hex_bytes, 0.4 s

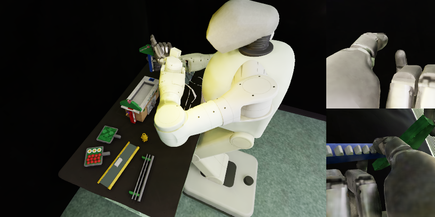R -71 593 891, -56 -40 -72, 83 -26 -50, 20, tips -30 -83 197, -27 -108 198, -15 -76 100, 4 -80 92, 22 -87 79. L -52 414 825, -36 -78 51, 1 55 84, 24, tips -33 88 194, -31 118 193, -12 79 98, 5 80 91, 24 86 80. Camera 863, 0 76 65, 100 0 0

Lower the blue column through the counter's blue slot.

800800800800800800F118008008008008008008008008008008008008008008008588B07E782950850BBAF800800800800800800800800800800800800800800800
